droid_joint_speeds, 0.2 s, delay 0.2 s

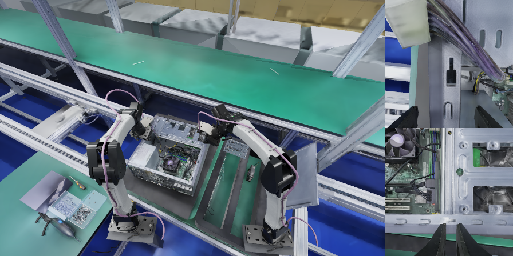R joints 31 116 110 -61 -21 -40, 374 -10 207, 12 50 -86, 97 -25 -1, 9. L joints 4 108 92 -61 5 17, 410 326 157, 24 -6 -97, -24 -97 0, 51. Camera -117 29 890, 64 4 -77, 7 -100 1

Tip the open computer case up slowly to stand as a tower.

[0.00, 0.00, 0.00, 0.00, 0.00, 0.00, 0.90, -0.01, -0.01, 0.02, -0.03, 0.00, -0.01, 0.42]
